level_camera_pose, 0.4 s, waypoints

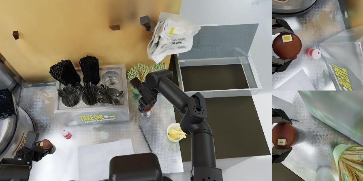R 44 1255 525, 0 100 -1, 80 0 60, 58. L -499 1262 310, 21 82 53, 93 0 -36, 58. Camera 1388, -1 89 45, 100 1 0
R511814381500600499580500560058 L375816327521582553593500464058

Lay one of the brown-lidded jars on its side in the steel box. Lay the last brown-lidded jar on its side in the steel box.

R511813382500600500580500560017 L376815328520581554594500465018
